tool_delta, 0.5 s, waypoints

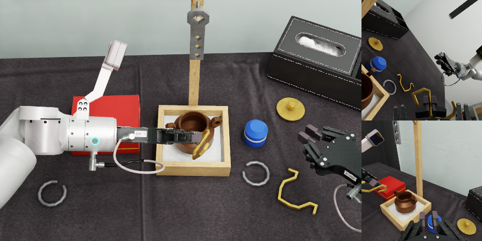R 214 649 407, -67 14 73, 74 0 67, 13. L 28 657 407, 98 19 8, 20 -80 -56, 5. Camera 838, 0 83 56, 100 0 0

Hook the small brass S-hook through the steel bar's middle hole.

R500500500500500500501 L588516482497549440495
